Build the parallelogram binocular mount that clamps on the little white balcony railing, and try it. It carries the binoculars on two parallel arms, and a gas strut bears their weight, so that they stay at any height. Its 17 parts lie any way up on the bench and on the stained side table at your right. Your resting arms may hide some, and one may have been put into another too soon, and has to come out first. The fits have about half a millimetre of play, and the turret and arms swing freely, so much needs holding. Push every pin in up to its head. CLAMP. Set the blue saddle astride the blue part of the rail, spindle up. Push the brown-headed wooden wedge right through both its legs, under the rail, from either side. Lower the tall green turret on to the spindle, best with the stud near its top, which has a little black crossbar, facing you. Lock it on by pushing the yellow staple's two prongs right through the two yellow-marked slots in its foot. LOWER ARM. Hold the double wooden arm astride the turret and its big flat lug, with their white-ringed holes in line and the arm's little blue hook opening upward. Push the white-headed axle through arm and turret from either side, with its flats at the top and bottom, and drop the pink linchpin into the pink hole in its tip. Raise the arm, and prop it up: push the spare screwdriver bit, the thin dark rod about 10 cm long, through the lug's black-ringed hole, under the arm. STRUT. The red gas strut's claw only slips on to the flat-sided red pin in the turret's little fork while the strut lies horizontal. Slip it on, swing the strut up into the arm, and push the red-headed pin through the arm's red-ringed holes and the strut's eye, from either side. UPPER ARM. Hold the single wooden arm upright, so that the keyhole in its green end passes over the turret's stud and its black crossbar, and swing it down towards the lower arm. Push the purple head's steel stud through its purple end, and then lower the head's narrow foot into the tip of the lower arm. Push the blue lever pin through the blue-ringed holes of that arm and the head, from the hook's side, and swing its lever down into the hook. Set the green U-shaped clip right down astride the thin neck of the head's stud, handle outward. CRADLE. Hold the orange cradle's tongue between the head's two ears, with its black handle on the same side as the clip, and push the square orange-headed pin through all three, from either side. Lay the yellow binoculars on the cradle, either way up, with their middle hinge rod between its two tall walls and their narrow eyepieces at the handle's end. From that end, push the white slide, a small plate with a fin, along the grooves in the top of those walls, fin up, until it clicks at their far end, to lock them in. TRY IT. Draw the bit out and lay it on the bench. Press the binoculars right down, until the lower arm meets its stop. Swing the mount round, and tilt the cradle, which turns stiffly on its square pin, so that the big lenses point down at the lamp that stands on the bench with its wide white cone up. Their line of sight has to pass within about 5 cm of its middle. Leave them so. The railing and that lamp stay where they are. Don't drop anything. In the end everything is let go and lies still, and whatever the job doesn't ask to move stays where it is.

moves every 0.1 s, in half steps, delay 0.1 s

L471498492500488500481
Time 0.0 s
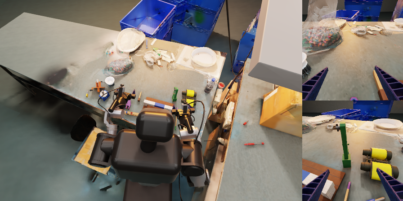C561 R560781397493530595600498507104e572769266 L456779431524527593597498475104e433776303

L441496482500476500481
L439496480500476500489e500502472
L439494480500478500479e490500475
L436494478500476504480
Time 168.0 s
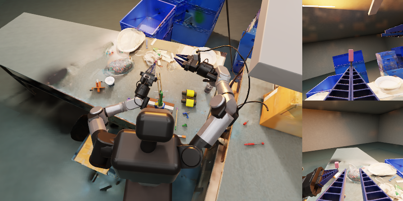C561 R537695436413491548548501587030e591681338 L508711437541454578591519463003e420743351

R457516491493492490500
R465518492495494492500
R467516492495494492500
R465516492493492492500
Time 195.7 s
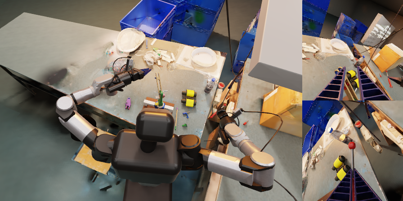C561 R621758374516554583560561449006e609673265 L500712425581512557554447434027e393691342

R456482527506490500495 L494496506490506499500
R458480525506490498495 L496498504
R448476529508488497495
R436474536510486499495
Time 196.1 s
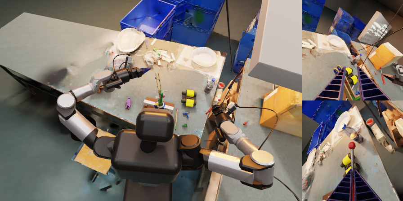C561 R611753380510549587565563458006e610673267 L499711426584515553551443436027e396685342

R459484523506490500495
R459480523506490500495
R448474531508488497495
R436472536510484497495
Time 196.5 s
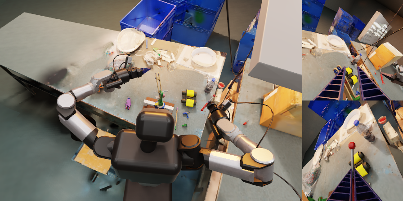C561 R602748386503544590568565466006e611674270 L499711426584514553551443436027e396685342

R457482523506490500495e511514511
R460480525506490500495
R446474532508488499495
R438470536510486497495
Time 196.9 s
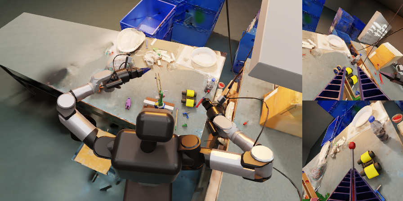C561 R592744391496539592571565475006e613676273 L499711426584515553551443436027e396685342

R457482523508490499495
R459482523506490500495
R448474531508488499495
R440468536510486497495
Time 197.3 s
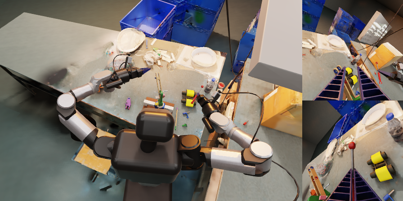C561 R582739397489534593574566485006e615678279 L499711426584515553551443436027e396685342

R463480522506492498495
R464480524506492500495
R452476531508488499495
R442470536510486499495
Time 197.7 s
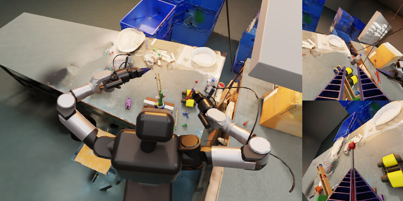C561 R572735403482530594575566494006e616681285 L499711426584515553551443436027e396685342

R464478526508492499495
R462478525508492499495
R452472531510488497495
R440466536510486497495
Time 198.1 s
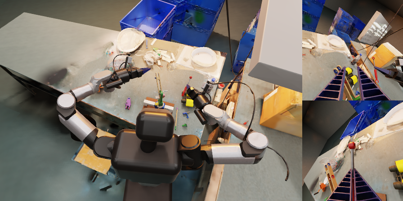C561 R563731408475525593576565503006e617684292 L499711426584515553551443436027e396685342

R462478525506492500495
R462476525508492499495
R452472533510488497495
R440468536510486499495e487498551
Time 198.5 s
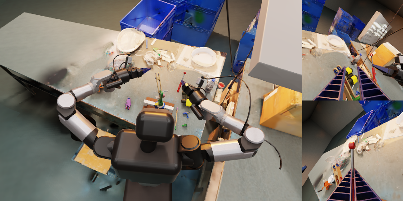C561 R553726414468520592576563513006e617687300 L499711426584515553551443436027e396685342

R464476524506492500495e488490535
R464480524506490498495
R450476531508488499495
R440470534510486499495
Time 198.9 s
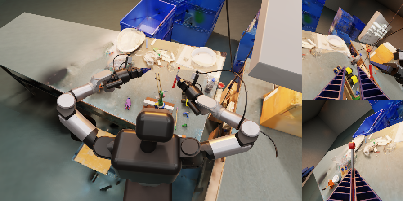C561 R544721420461516590575562522006e615688308 L499711426584515553551443436027e396685342

R461476523508490497495
R462476525508492497495
R450472531510488499495
R440470534510486499495
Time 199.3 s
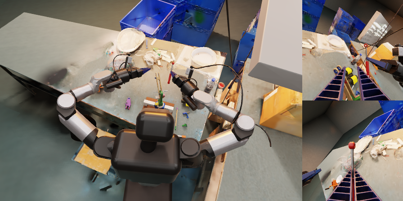C561 R534716426454511588574560531006e612689316 L499711426584515553551443436027e396685342

R466480524506492500495
R461478523506492500495
R450472531508488497495
R442468532510486497495
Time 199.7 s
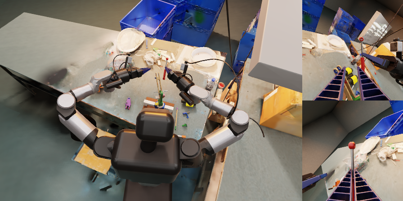C561 R524712431447508584572558540006e608691324 L499711426584515553551443436027e396685342

R466478526508492499495
R469482520506494500495
R471484520506494500495e479498523
R471484516506492500495
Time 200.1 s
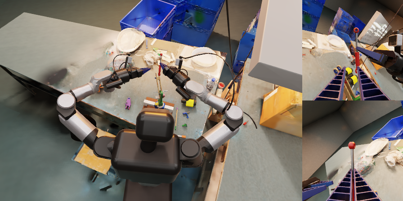C561 R516708436442504581569555547006e603692331 L499711426584515553551443436027e396685342

R479490515504494498495
R481490511
R485490509502496500495
R486492507
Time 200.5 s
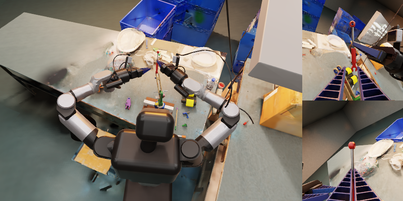C561 R511706439438502579568553551006e600692334 L499711426584515553551443436027e396685342

R489492509502498500495
R486492507504498500495
R486492507504496500495
R492496505
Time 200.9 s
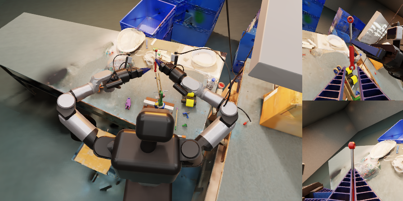C561 R509704440437501578567552553006e599693336 L499711426584515553551443436027e396685342

R498498502
hold
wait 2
L517502511498500502500
L529506520
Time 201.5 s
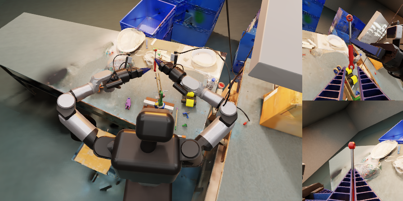C561 R508704441436501577566552554006e598693336 L500711427584515553551442436027e396685342

L525504518
L517504517
L515504515
L515504513
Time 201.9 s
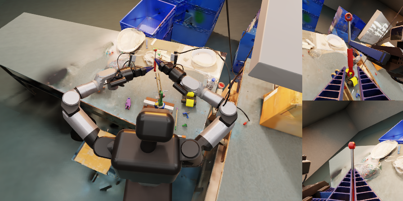C561 R508704441436501577566552554006e598693336 L505712430584516552551443436027e401685346

L511504511
L509504509
L509504509
L511504509
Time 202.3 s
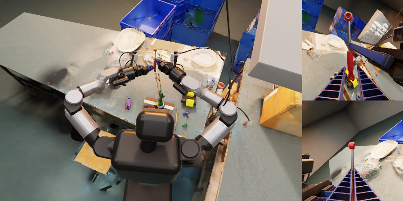C561 R508704441436501577566552554006e598693336 L508713431584516552551443436027e403686349

L511504509
L505502508498500500473
L498500504498500500473
L498498502500500500487
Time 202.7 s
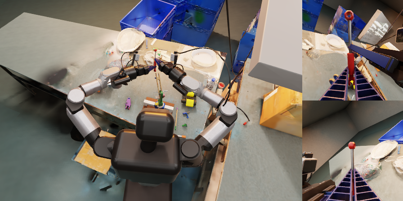C561 R508704441436500577566552554006e598693336 L509713433584516552551442436013e405686350

L500500500500498500489
L500500500500498500489
L500498500500500500489
hold
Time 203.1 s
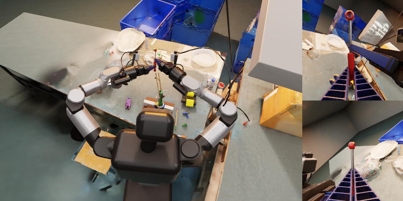C561 R508704441436500577566552554006e598693336 L509713433583516553551442437012e405686350

hold
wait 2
R500500500500500500514
R500500500500500500510
R500500500500500500506
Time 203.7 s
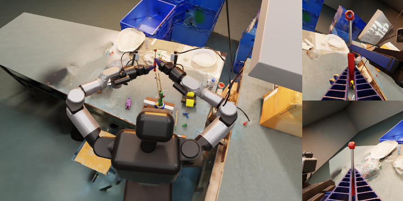C561 R508704441436500577566552554012e598693336 L509713433584516552551442436012e405685350

hold
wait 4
R513500485
R524500472
R526498472
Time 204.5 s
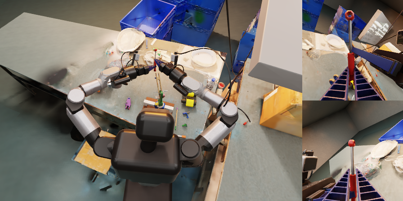C561 R510704439436501577566552554015e600693335 L509713433584516552551442436013e405685350

R513498485
R509496487
R513496485
R513496485
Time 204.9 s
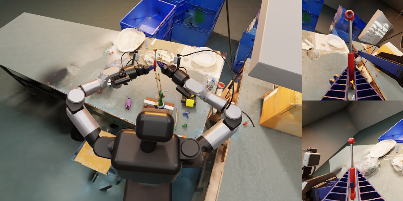C561 R513704435436501577566552554015e603693331 L509713433584516552551442436013e405685350

R511498487
R509496489
R511496489
R511498489
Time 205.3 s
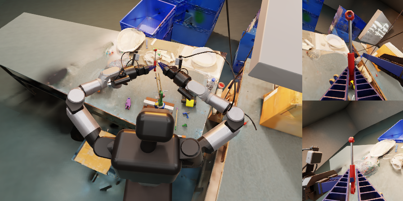C561 R515704433436501577566552554015e605693329 L509713433584516552551442436013e405685350

R508498493
R504498496e502490496
R500496498e500490498
R502496500
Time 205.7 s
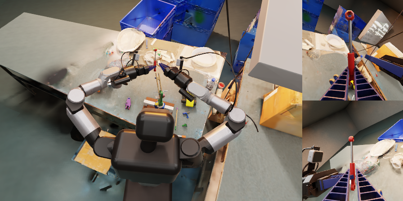C561 R516704431436501577566552554015e606693327 L509713433584516552551442436013e405685350

R502496500
hold
hold
hold
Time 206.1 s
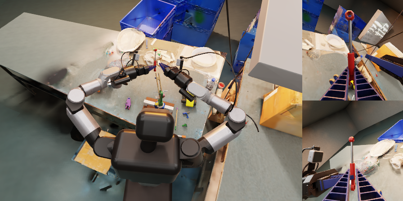C561 R516704431436501577566552554015e606692327 L509713433584516552551442436013e405685350

R525512490496506498500
R551526481492512495500
R561532476490514495500
R533520482494506496500
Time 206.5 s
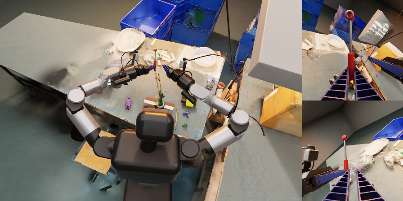C561 R523707429441505581570553548015e609689322 L509713433584516552551442436013e405685350

R535522482494506496500
R549528477492510497500
R561532476490514497500
R535520482492508497500
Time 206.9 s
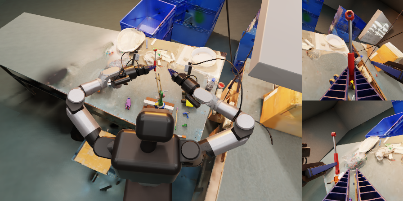C561 R533713425447511584574554540015e612686315 L509713433584516552551442436013e405685350

R535518484494506496504
R549526479492510497500
R560534474490512497500
R535520482494506496500
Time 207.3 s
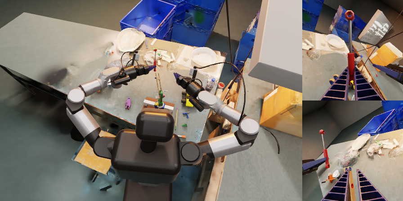C561 R543718421454517587578554531018e614683308 L509713433584516552551442436013e405685350

R535520484494508496500
R547526477492510497500
R560532474490514497500
R535520484492508499500
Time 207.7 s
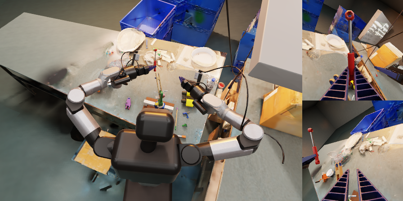C561 R553723417461524589582553522018e615682301 L509713433584516552551442436013e405685350

R535518484494506498500
R549524479492510497500
R561532476490514497500
R533518484494508498500
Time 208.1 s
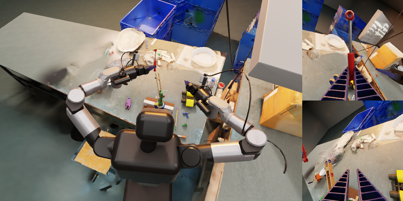C561 R563728412468530590584552513018e617683294 L509713433584516552551442436013e405685350

R537520484494508498505
R549526479492510497505
R563532476490514497500
R537518484494508498500
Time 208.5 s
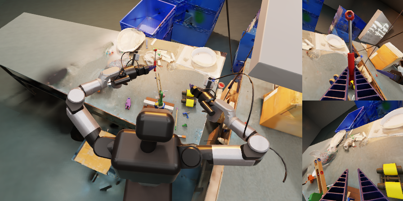C561 R572733408475536590586551504022e618685288 L509713433584516552551442436013e405685350

R537520484494508496500
R551526479492510497500
R562532474490514497500
R541520485494508496500
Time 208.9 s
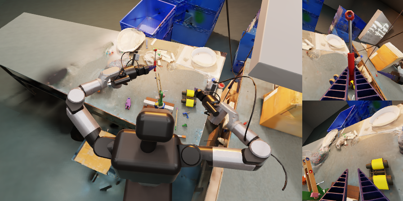C561 R582739404482541589587549495022e618686283 L509713433584516552551442436013e405685350

R539520485494508496500
R553524480492512497500
R565532476490514497500
R541520485494508498500e501510484
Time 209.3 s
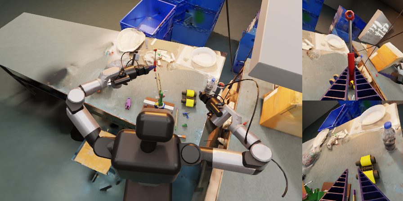C561 R591744400490547588588546486022e618686279 L509713433584516552551442436013e405685350

R543520485494510498505e501512486
R553524480492512497505
R565530476490514495500
R543518485494510496500
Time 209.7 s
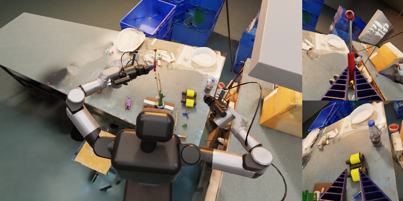C561 R601749396497552585588543477027e618688275 L509713433584516552551442436013e405685350

R543518485494510498500
R555528478492512497500
R566534474490514495500
R543522483492508497500
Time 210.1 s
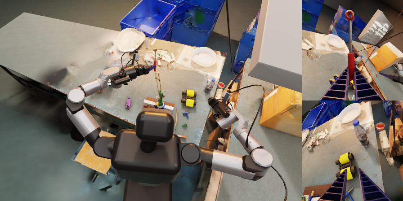C561 R611754392505557582586539468027e617688274 L509713433584516552551442436013e405685350

R543520483492510499500
R555524478492512497500
R566532474490514495500
R545522481494510496500
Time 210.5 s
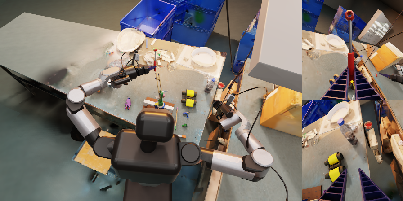C561 R621759388512562578585535460027e617687273 L509713433584516552551442436013e405685350

R541522483494508498500
R553528479492510497500
R564534474490514495500e502508502
R541522483492508497500e502510502
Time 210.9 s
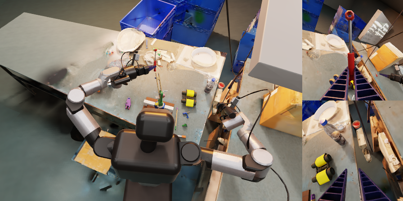C561 R631764383519566573582530451027e617687273 L509713433584516552551442436013e405685350

R539518485494508498505
R555524480492512497505
R564532474490514495500
R541522483494510496500
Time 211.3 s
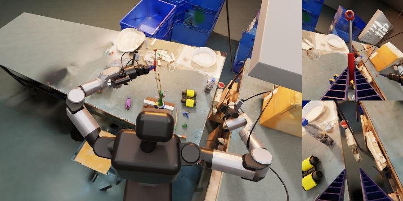C561 R641769379526569567579525444031e618688274 L509713433584516552551442436013e405685350

R541522483494508496500
R553528479490510497500
R564532472490514497500
R541520483494508496500
